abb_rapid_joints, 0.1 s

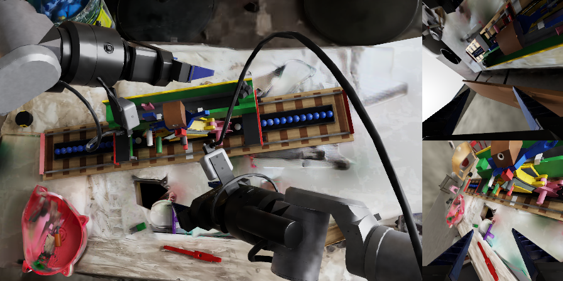R joints -29 -57 76 -110 -22 11 -33, 246 -35 87, 31 72 -62, 52 -68 -52, 89. L joints -60 39 -54 -89 -108 -50 62, 452 -49 224, 20 -58 -79, 49 76 -44, 102. Camera 142 -205 855, 26 17 -95, 3 -99 -17
T_ROB_R: MoveAbsJ [-29.5,-57.3,75.8,-110.0,-21.6,11.2,-32.5], vmax, fine, tool0;
T_ROB_R: g_MoveTo 88.9;
T_ROB_L: MoveAbsJ [-60.1,38.6,-53.8,-88.8,-108.4,-50.5,61.6], vmax, fine, tool0;
T_ROB_L: g_MoveTo 102.1;

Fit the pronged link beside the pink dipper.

T_ROB_R: MoveAbsJ [-31.6,-56.0,76.4,-117.8,-16.5,26.9,-37.9], vmax, fine, tool0;
T_ROB_R: g_MoveTo 46.9;
T_ROB_L: MoveAbsJ [-60.3,38.4,-53.9,-89.0,-108.5,-50.5,61.5], vmax, fine, tool0;
T_ROB_L: g_MoveTo 103.4;
